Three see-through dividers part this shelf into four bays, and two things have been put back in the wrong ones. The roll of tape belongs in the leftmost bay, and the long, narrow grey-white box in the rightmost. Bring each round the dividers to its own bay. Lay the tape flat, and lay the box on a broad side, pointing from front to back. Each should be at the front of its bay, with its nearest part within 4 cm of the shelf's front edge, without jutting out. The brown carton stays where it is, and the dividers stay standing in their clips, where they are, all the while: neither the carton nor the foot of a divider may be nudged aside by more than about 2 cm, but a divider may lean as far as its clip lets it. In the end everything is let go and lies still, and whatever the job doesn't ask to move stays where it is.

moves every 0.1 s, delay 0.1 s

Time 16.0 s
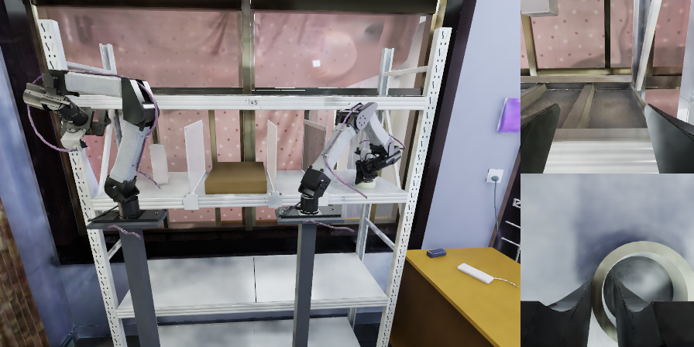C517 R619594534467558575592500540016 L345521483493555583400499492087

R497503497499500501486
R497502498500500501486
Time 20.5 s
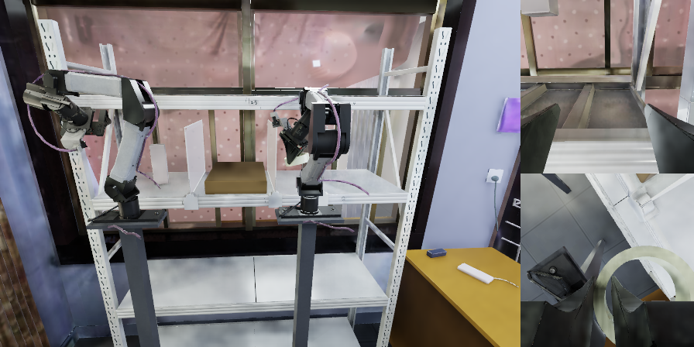C517 R524554473447581526547503588016 L345521483493555583400499492087

R468491498492499499490
R462494500491499498490
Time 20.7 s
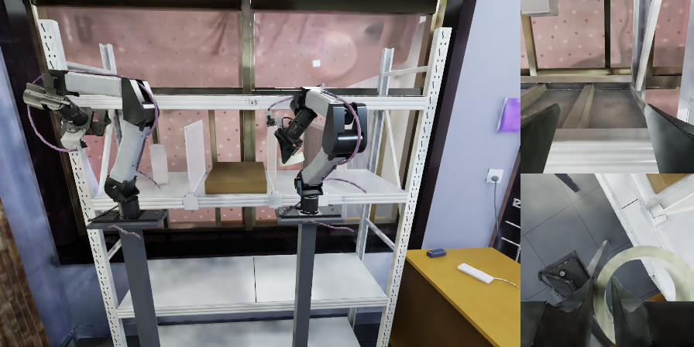C517 R516554471444581518540507592016 L345521483493555583400499492087

R457495501490500497490
R446497503491502496490
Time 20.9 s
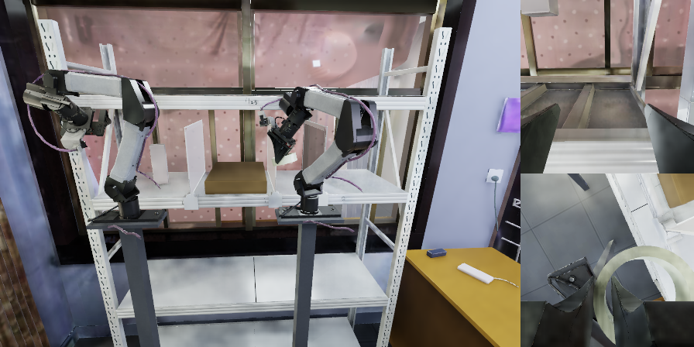C517 R511554470444582513536510593016 L345521483493555583400499492087

R437498504492504496490
R428500503494507495490
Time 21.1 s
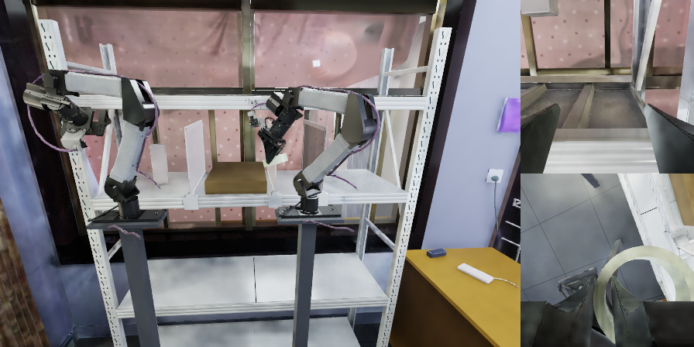C517 R500554469444583506531514594016 L345521483493555583400499492087

R424502502496509495490
R421504501500510496490
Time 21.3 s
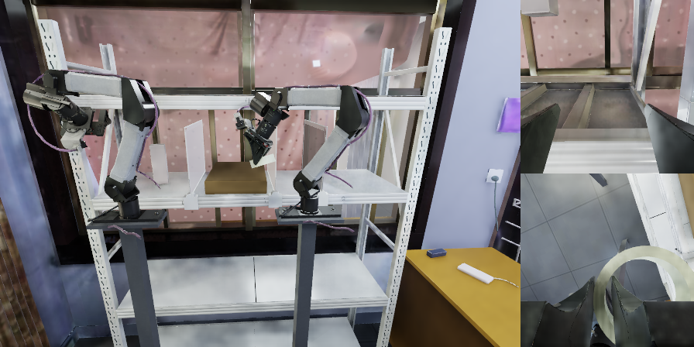C517 R484556468447585502532517593016 L345521483493555583400499492087

R420506501502512497490
R419506500504513500490
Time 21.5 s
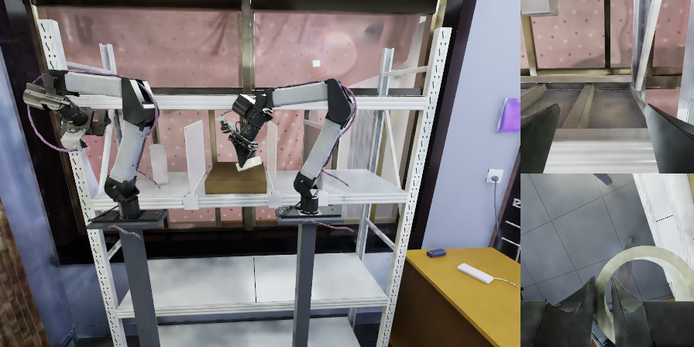C517 R471559466448586503534517592016 L345521483493555583400499492087

R417508501505513501490
R418512501505514501490
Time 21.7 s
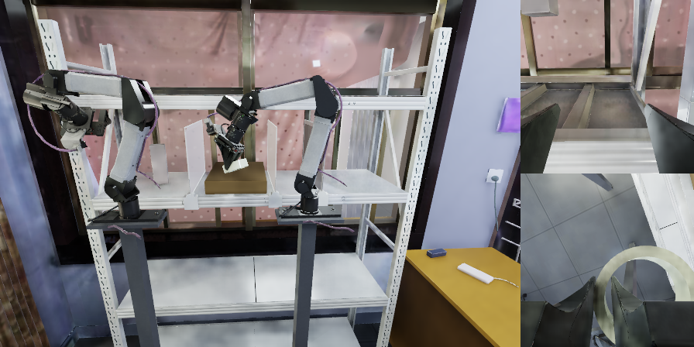C517 R458561464448585505537517591016 L345521483493555583400499492087

R417514502506514502490
R416516505507516504490
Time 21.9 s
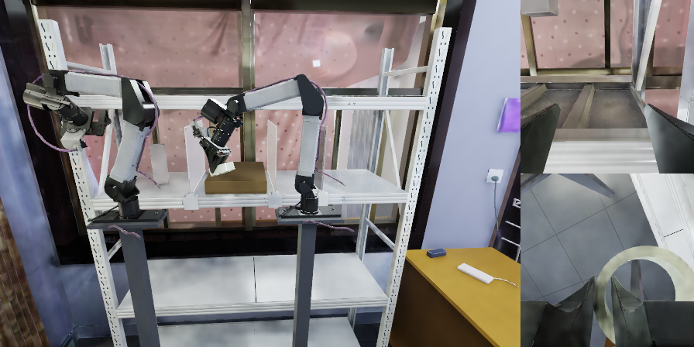C517 R445564463448585508541516590016 L345521483493555583400499492087

R415518507508516506490
R416520514509518507490
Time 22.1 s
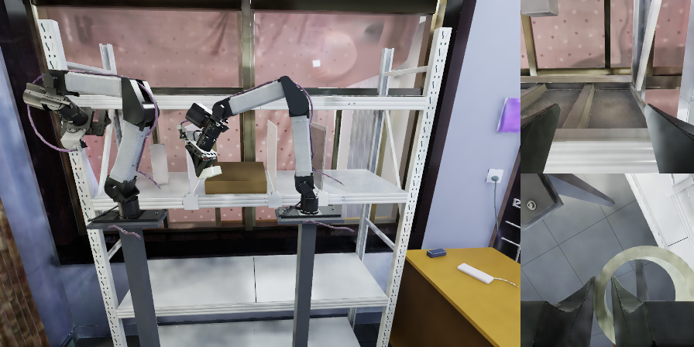C517 R435567463446583512545516588016 L345521483493555583400499492087

R417521520509519508490
R419521531512521509490
